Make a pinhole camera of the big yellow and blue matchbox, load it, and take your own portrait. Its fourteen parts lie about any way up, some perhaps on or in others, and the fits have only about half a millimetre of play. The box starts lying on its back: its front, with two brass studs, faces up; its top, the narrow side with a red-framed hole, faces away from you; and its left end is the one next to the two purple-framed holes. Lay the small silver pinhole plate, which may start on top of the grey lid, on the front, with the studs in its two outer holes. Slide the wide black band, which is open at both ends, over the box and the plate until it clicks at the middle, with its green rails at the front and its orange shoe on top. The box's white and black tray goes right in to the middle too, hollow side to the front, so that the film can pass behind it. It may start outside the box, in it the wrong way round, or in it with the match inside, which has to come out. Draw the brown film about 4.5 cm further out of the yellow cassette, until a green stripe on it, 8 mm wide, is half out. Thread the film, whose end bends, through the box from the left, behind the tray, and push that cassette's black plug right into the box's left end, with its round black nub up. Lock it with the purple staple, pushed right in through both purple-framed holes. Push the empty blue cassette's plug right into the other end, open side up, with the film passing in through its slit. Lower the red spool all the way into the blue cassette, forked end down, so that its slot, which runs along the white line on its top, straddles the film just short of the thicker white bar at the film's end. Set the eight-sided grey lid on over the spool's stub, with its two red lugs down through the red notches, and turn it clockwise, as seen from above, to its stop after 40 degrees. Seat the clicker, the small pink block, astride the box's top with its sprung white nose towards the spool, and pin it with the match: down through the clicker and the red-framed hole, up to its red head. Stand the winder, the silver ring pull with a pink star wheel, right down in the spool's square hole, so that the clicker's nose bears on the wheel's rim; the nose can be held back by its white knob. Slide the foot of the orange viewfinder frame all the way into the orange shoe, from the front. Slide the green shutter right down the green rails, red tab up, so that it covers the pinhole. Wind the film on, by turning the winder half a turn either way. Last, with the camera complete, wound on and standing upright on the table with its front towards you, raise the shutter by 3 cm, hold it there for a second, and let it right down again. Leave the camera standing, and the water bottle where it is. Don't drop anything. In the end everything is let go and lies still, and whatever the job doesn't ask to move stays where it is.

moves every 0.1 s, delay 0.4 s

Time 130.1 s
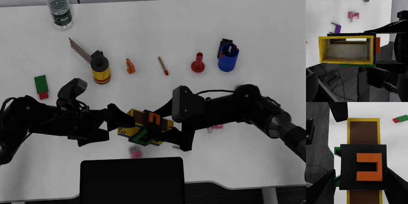C563 R500739353416554500505507600054 L481728347576564514565424499090

R505526531502498486490 L476505505506500511493
R505529537502498484490 L472506506507500512500
R505524527502498488490 L479505504505501509500
R505524525502498488490 L479505504505501509500
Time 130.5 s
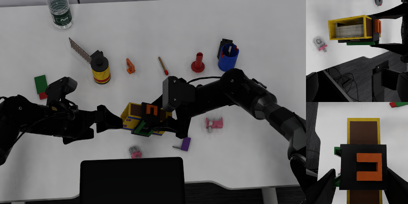C563 R499746362424565498501504600054 L473730348568571518573432494086

R504526528502497486490 L476506505506501510500
R503529534502497484490 L472507506507501512500
R504523524501497488490 L479505505506501509500
R504525516500497490490 L474506505507502512492
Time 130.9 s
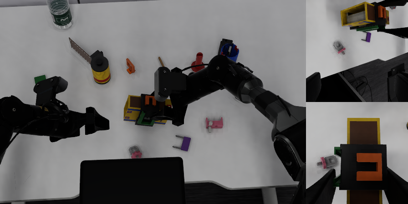C563 R499753372434575498499501600054 L465731349559578521580441491083

R504529513500497491490 L467508507509502515492
R503524510500498493490 L472507506507501512500
R503519505500499495490 L469509506508501514500
R502514502 L464511508509501516500
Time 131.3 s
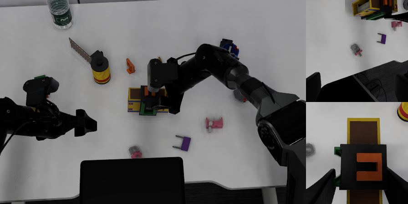C563 R500761382444583499497499600054 L458733350550583525587452487080

R501509502 L471510507508501513500
R502507502 L470511508508501513495
R502506502 L470512508508501513495
R502505502 L470512508508501513500
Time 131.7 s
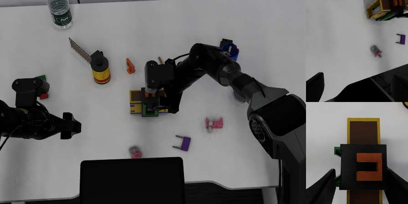C563 R500767383448586497496501600054 L447735351537588531593467482076

R502504502 L474512507507500511500
R502504502 L479511506506500509500
R502504501 L483510506506500508500
R502504500 L486509505505501506500
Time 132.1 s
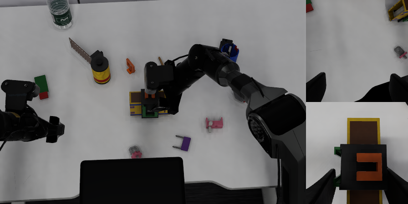C563 R500767383449586496495501600054 L439737352526590536596480479072

R502503500 L488507505504500505500
R501502499 L489507505504500505500
L490507504503500504500
L490507504503500504500
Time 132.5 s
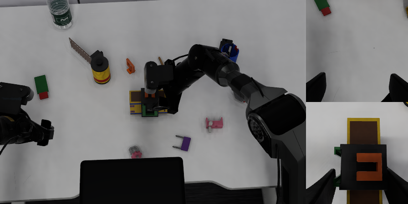C563 R500768384449586498496500600054 L432741353517590541597492478072

L491506504503500504500
L494505503503500503500
L496503503502500502500
L497502502
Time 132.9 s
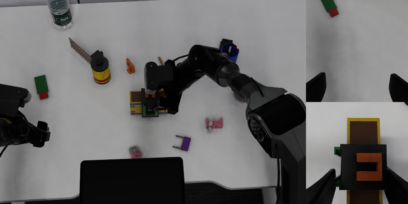C563 R500768384449586498496500600054 L429742353514589543597496477072

L498502502
L498502502
L498502502
L498502502
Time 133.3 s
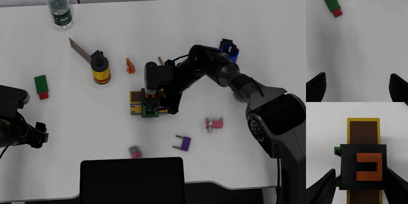C563 R500768384449586498496500600054 L428743354512589544597498477072

L499501501
hold
R501501500500500500514
R501501500500500500513
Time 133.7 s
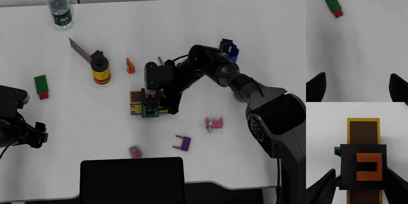C563 R500768384449586498496500600054 L428743354511589544597499477072

R501500500500500500508
hold
hold
hold
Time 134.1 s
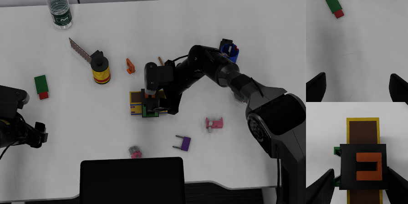C563 R500769384449586498496500600065 L427743354511589545597499477072

R504489500
R508480500
R512472500
R514468500
R511476501
R507486500
R504493500
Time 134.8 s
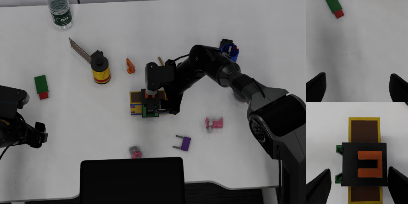C563 R501765384450586498494498600065 L427743354511589545597499477072

R503495500
R503495500
R502495501
R502496501
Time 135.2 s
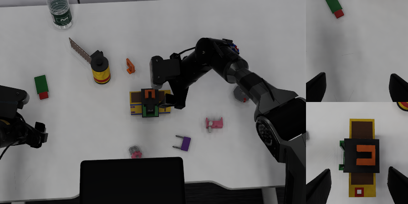C563 R503760384449586499494498600065 L427743354511589545597499477072

R501497501
hold
hold
hold
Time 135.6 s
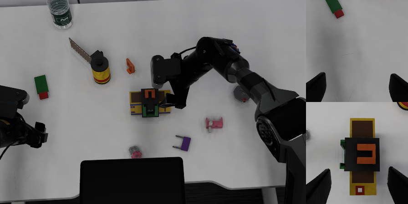C563 R504759384449586498495499600065 L427743354511589545597499477072

hold
R509498496500505500500 L501488510502497499500
R518496492500510500500 L502477519505495499500
R524497490500514500500 L502469526506493498500
R526498491500516499500 L505473532502490497500
R527498492500517499500 L508479537498487495500
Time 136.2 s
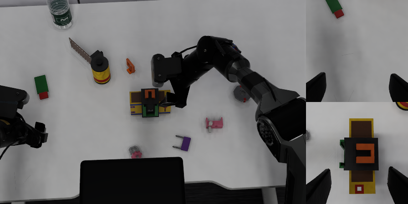C563 R505758384449586498496499600065 L427743354511589545597499478072

R526498493500516499500 L510483537496486494500
R528497492500517500500 L513493537493485494495
R529497491501518500500 L516498538492484495495
R526498492501516499500 L515502532492485496500
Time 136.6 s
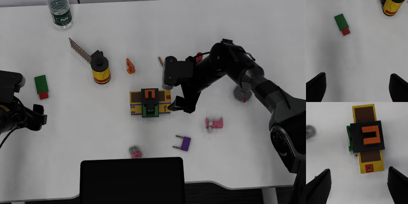C563 R513756380450586505511501599065 L428732365508585552599498488072

R526498493501516499500 L516507531493485497500
R527498492500516499500 L519511531493484497500
R526498492500516500500 L519512530493485497500
R526498492500516500500 L521514530494485498500
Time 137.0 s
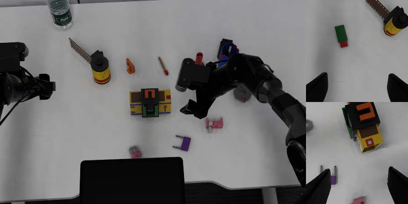C563 R522753376452587514529501596065 L432731378505588547600492505067

R526497492500516499500 L523515529495484499500
R527497492500516499500 L525516529495484499500
R527498492501516499500 L526519528496484499495
R527498492501515499500 L527521526497484500495
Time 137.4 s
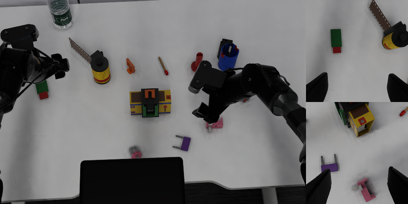C563 R530751373455587521545501589065 L437734388501591542597489522067

R527498492500515499500 L528522525498484500500
R519499495500511499500 L520515517498488500500
R519500494500511499500 L519518514498489501500
R521500491500512500500 L521523513498488502500
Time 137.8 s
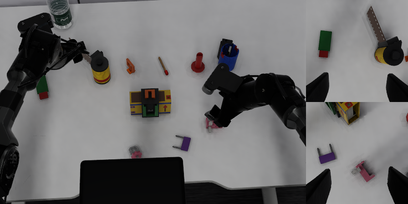C563 R539749370461587528560501580065 L445740399495592538592489539063

R524499489499514500500 L526529514498487502500
R518500492499510499500 L519522509498490502500
R518501491498510499500 L518523507499490502500
R521501490498512499500 L519526507500489502500
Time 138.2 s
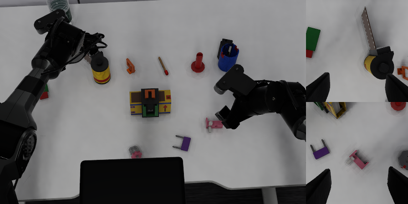C563 R546747369465587534570500571065 L452747405489593536586490551063

R525500488498514499500 L524532508500487503500
R518501490499510499500 L518525505499491503500
R519501490499510500500 L513527500498493504500
R519500490498511500500 L507528496497494504500
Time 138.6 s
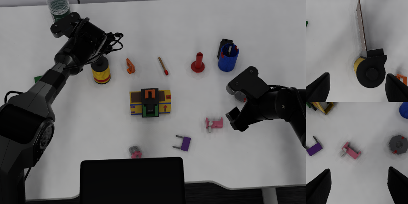C563 R552745366470587539579500561065 L459755409484593534579492560063

R520500490498511500500 L506529496496494505500
R518501491498510499500 L506528496496495504500
R511503493499506499500 L504517496497496503500
R511503494499506499500 L502507497499498502500
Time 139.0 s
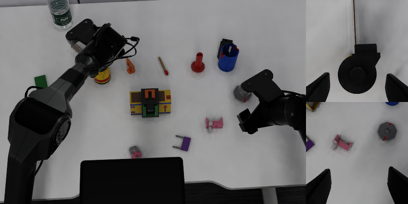C563 R559744364476587542586500550065 L464765410479593531574494567063

R512502494498506499500 L501501498
R513502493498507500500
R511502494499506500500
R509502495499505500500
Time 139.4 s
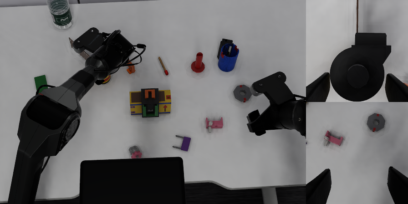C563 R564743362480587544591499542065 L466772409476593527571498570063

R508503495499504499500
R509503495498504499500
R509503495498505499500
R506503496499503500500
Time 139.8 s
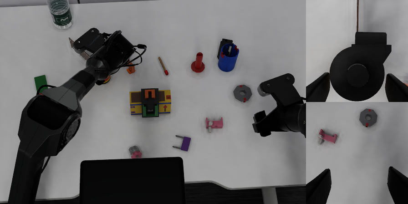C563 R567742361483587545594500535065 L466772409475593528571498570063

R503503498
R501504499
R500504499
R500505499
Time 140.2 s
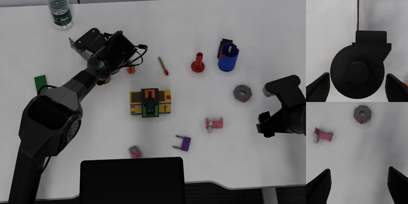C563 R570741359486588546595499531065 L466772409474593527571499570063

R500504499
R500503499
R500502500
hold
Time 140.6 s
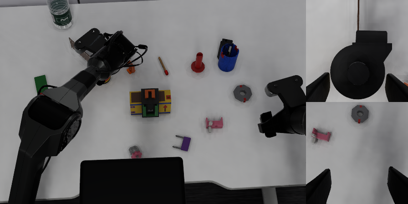C563 R571741359486588546595499530065 L466772409474593527571499570063

hold
hold
hold
hold
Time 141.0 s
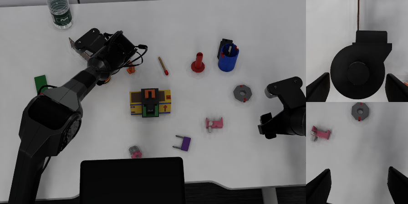C563 R571742359486588545595499530065 L466772409474593527571499570063

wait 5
L498508502
L497515503
L497515503
L495516504500499500500
L495515504
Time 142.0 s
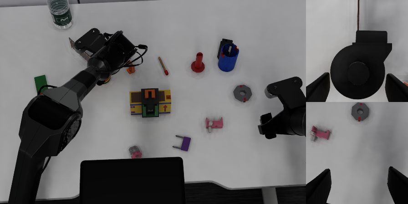C563 R571742359486588545595499530065 L466772409474593527571499570063

L495514504
L495512504
L494511504
L494511504
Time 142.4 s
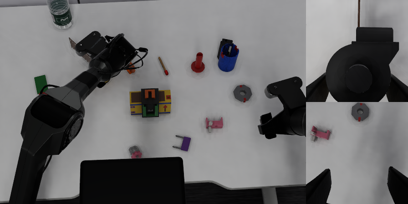C563 R571742359486588545595499530065 L466777409473593526571501570063

L494511504
L495510503
L495507502
L496504501
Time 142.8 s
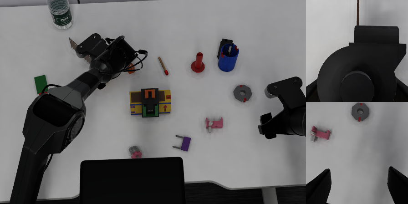C563 R571742359486588545595499530065 L465779410473593526571500570063

L496503501
L496503502
L496503501
L497502501
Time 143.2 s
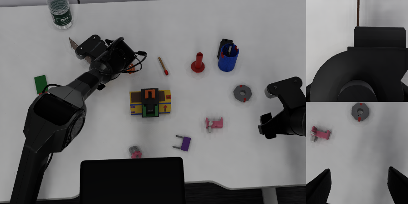C563 R571742359486588545595499530065 L465781410473593526571500570063

L498501501
hold
L500500500500500500475
L501500500500500500475
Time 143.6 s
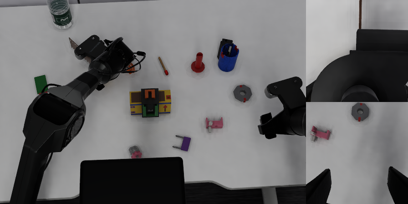C563 R571742359486588545595499530065 L464782410473593526571500571063

L501500500500500500487
L500500500500500500489
L500500500500500500489
L500500500500500500489
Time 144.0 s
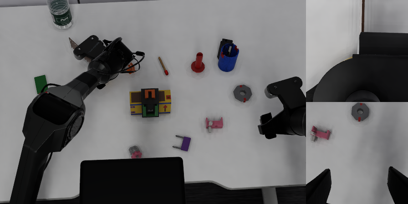C563 R571742359486588545595499530065 L464782411473593526571500571050

L500492500
L500485500
L500478500
L500472500
L501474501
L502479502
L502484502
L502487501
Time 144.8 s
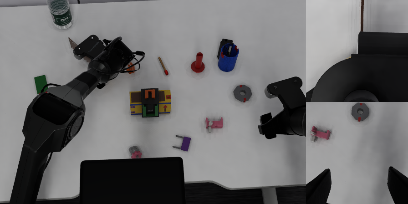C563 R571742359486588545595499530065 L463780410473593525571501571049

L502487501
L502487501
L501489502
L501493501
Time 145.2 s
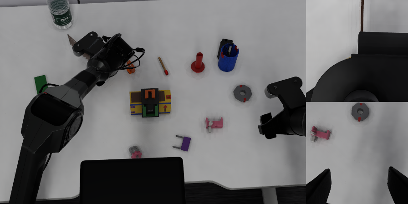C563 R571742359486588545595499530065 L463778410473593526571501571049

L501497500
hold
hold
hold
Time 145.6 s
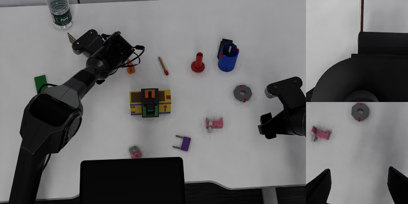C563 R571742359486588545595499530065 L464775411474593527571500571049

R484500502501494501500 L497499495500507500490
R469501504501487502500 L495498489501514500490
R470501504501487502500 L496499490501514500490
R466500504502485503495 L497500491503517500490
R461500505502483503495 L495499490503519500490
R467500504502485503500 L496500492503516500490
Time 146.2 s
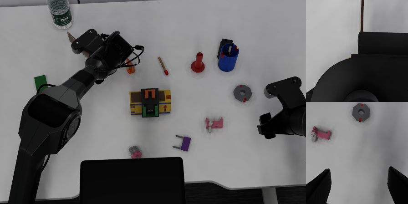C563 R567742359484587546594499535065 L463774408474593527574501567049

R465499505503484503495 L496499492503517500490
R461498506503482503495 L495499491503519500490
R467497506503485503500 L496499492502516500490
R465496506503485503494 L496499492502517499490
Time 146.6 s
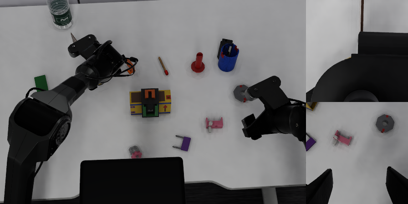C563 R556743360473587542586502551061 L461773404480593532585500553049

R460496507504483503495 L496499490503519499490
R466496506503485503500 L497500491502516499490
R464496506503484503495 L498500490502517499490
R460496506504483504495 L498499488502519498490
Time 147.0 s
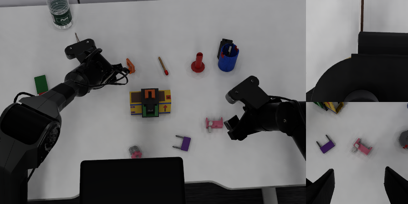C563 R547744360465585538578504563056 L460772401486592536592499539049

R466496505504485503500 L499499490502516498490
R464495505504484504494 L498499490503516498490
R460495505503482504494 L498499488503517498490
R467495505503486503500 L498499491503515499490
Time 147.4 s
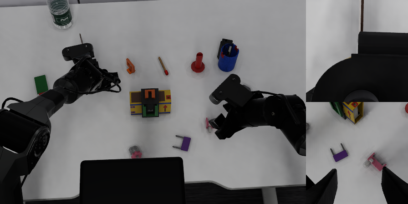C563 R536744362456584533566505575050 L458771397493592539598499521049

R464496504503484503495 L498499490503516498490
R460496504504482504495 L498498489503518498490
R466496503503485503500 L499498491503515498490
R464495503503484504494 L498498490503516498490
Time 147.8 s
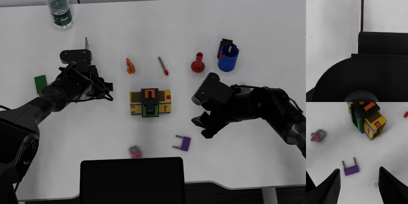C563 R524745363447581525549506587043 L456770392502591541600498500049

R459495503503482504494 L497498489503517498490
R466496501503484503500 L497499492503514499490
R463496499502483503495 L497498491503515499490
R460496498502481503495 L495498489503516499490
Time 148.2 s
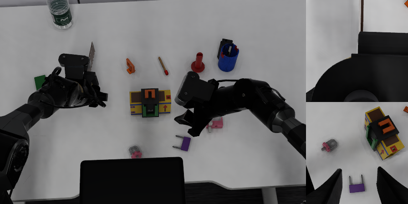C563 R513745364441578518535505594037 L455769388510591540598497482049

R466496497501484503500 L496498491503514499490
R464497496501482503494 L496499489502515499490
R460496496501480504494 L494499486502516499490
R467496496501483503500 L495501487501514500490
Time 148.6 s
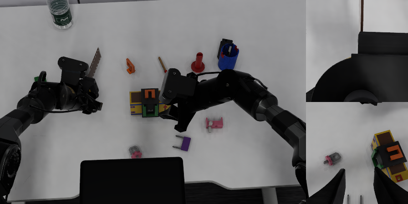C563 R502745367436576510518502598030 L454768384519590539593496464049

R464496495501482503495 L495501486501515500490
R460496495501481504495 L494501485500516499490
R467495495501483503500 L495501486500514499490
R480496493500489502500 L495501484500516499490
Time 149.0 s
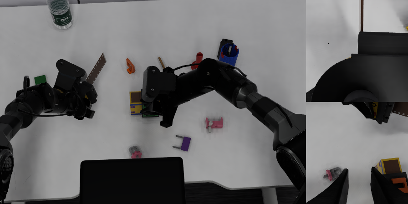C563 R491745368432574500501500600025 L452766380527589538585497447049

R491495492499494501500 L495500482500518499490
R496495492499496501500 L493500479500521499490
R496495492499497501500 L494500477500522499490
R497495493499497501500 L494500476500523499490
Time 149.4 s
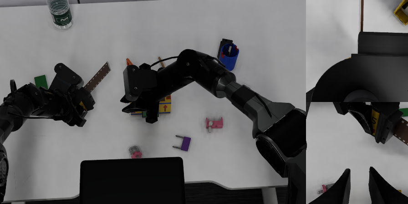C563 R481746368431572492487499599021 L451765377533588534576498435049

R497496493499497501500 L494500476500523499490
R497496494 L495500477500522498490
R498497496 L496500479499519498490
R499498498 L497500482499516499490
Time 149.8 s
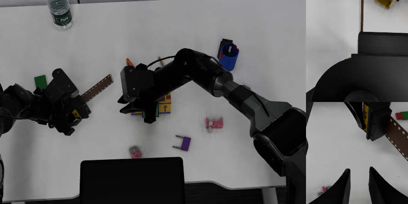C563 R481746367431572490485499599021 L448764371540587527556500417049

R499498499 L499501487499510499490
L499501490499508499490
L498501491499508499490
L498501489499510499490
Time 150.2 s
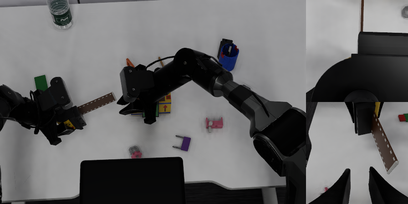C563 R480745366431571489483499599021 L446763365546587518535501406049

L498500489499510499490
L498500490499509499490
L499500493499506499490
L500501496498503499490
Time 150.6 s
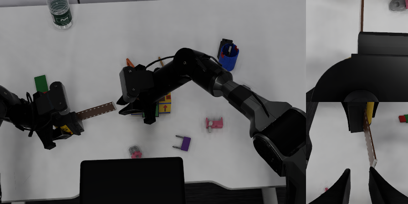C563 R480745366431571488483499599021 L446762362548587514526501403049

L501501497
L501501498
L501502498
L501502498
